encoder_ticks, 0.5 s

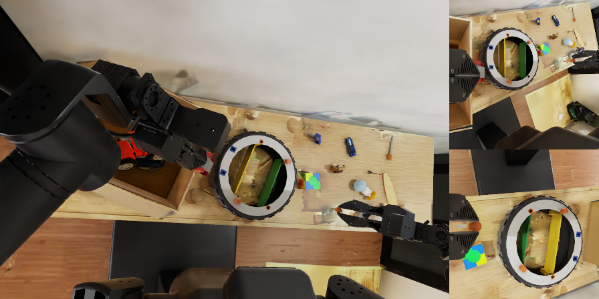R joints -19 -160 59 -135 -60 -30 50, 213 -362 231, 7 39 -92, 99 -17 0, 14. L joints 6 137 29 -111 85 10 -77, 314 113 419, -20 -54 -82, -94 34 0, 0. Camera 277 230 1019, 9 -27 -96, 8 -96 28
1830,232,2718,511,1370,1710,2613,14,2116,3610,2380,788,3013,2166,1170,0

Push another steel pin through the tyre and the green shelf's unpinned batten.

1801,346,2754,369,1384,1725,2494,0,2116,3610,2380,788,3013,2166,1170,0
